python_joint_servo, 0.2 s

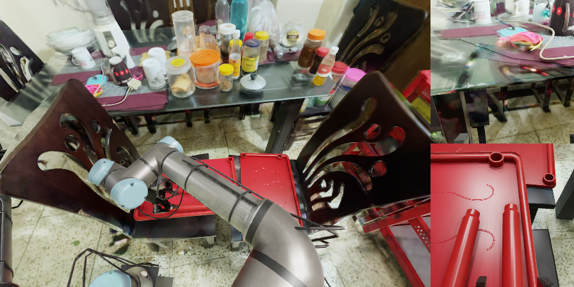R joints 145 -60 69 -75 -109 -36, 298 181 199, 5 -50 -86, -100 -10 0, 48. L joints 139 -100 113 -150 -130 -148, 374 703 436, 85 1 -52, 0 -100 -2, 87. Camera 61 -20 909, 60 6 -80, 6 -100 -3
right.servo_j([2.533, -1.044, 1.208, -1.317, -1.902, -0.633])
right.gripper.move(0.048)
left.servo_j([2.433, -1.744, 1.964, -2.620, -2.273, -2.585])
left.gripper.move(0.087)

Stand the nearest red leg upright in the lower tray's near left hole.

right.servo_j([2.527, -1.057, 1.248, -1.352, -1.901, -0.641])
right.gripper.move(0.044)
